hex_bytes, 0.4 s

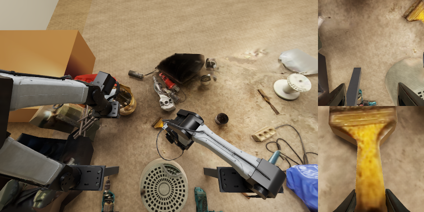R 60 979 195, -32 85 42, 73 -6 68, 29. L -224 610 202, 0 100 3, 100 0 -1, 55. Camera 1045, -1 93 37, 100 1 0

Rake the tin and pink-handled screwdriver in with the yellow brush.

73B7F39338116FF7EB8418008008008008008006F7
